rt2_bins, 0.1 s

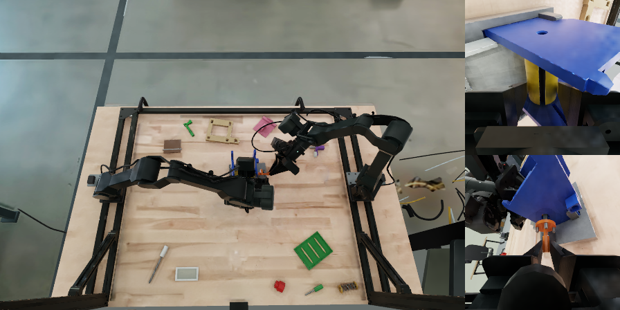R 69 -128 65, -54 68 -50, 70 4 -71, 11. L 57 -41 67, 67 -23 -70, 73 3 69, 35. Camera -302 28 1027, 42 -1 -91, 0 -100 1

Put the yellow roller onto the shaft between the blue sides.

0 128 128 128 128 128 128 255 128 128 128 128 128 128 255
